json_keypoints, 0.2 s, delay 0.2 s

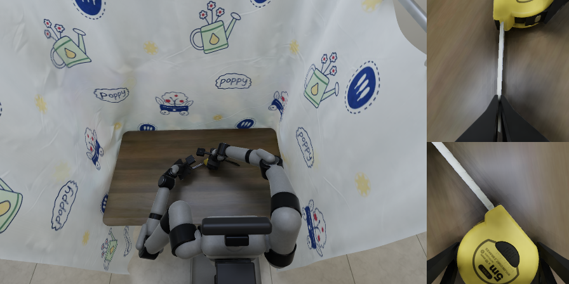R 471 72 29, 9 30 -95, 97 -24 2, 74. L 436 193 33, 39 -52 -76, -87 -48 -13, 2. Camera -119 50 1207, 53 0 -85, -2 -100 -2
{"right": {"points": [459.6, 36.3, 142.6, 425.0, 83.3, 27.6, 516.6, 60.8, 29.5]}, "left": {"points": [389.0, 255.8, 123.5, 426.5, 188.1, 31.1, 446.0, 198.8, 33.9]}}

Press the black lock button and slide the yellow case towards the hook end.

{"right": {"points": [453.4, 48.6, 142.6, 436.2, 93.8, 29.6, 488.2, 82.1, 29.6]}, "left": {"points": [392.5, 254.0, 126.9, 416.9, 178.2, 32.8, 465.8, 205.4, 40.5]}}
